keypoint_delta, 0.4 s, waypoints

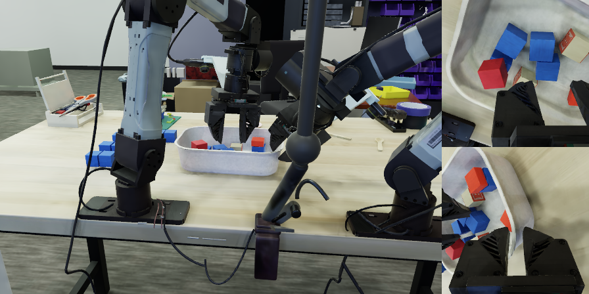R 132 291 731, -25 72 65, 61 64 -47, 17. L 22 279 807, -11 99 -2, 95 11 30, 47. Camera 349, 0 36 93, 100 0 0

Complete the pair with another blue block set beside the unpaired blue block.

R500500500503503497497497502 L496534500496500493505501495
